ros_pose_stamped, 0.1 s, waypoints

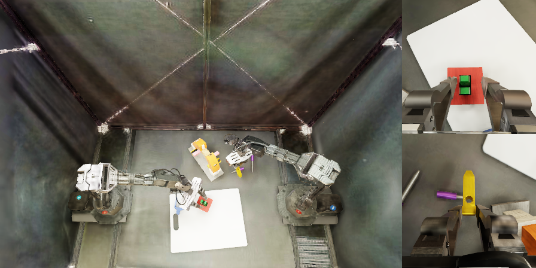R 178 -167 83, -19 9 -98, -48 86 17, 18. L -9 7 95, -24 -48 -84, -90 43 1, 35. Camera -210 14 1247, 44 1 -90, 1 -100 0
right_pose: {position: {x: 0.1783, y: -0.1665, z: 0.0833}, orientation: {x: 0.257, y: -0.961, z: -0.069, w: 0.078}}
right_gripper: {position: 0.0184}
left_pose: {position: {x: -0.0087, y: 0.0071, z: 0.0954}, orientation: {x: 0.513, y: -0.811, z: 0.147, w: 0.239}}
left_gripper: {position: 0.0351}

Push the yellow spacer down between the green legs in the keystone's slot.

right_pose: {position: {x: 0.1503, y: -0.1412, z: 0.1038}, orientation: {x: 0.279, y: -0.956, z: -0.083, w: 0.040}}
right_gripper: {position: 0.0066}
left_pose: {position: {x: -0.0008, y: 0.0241, z: 0.1141}, orientation: {x: 0.519, y: -0.808, z: 0.147, w: 0.236}}
left_gripper: {position: 0.0358}
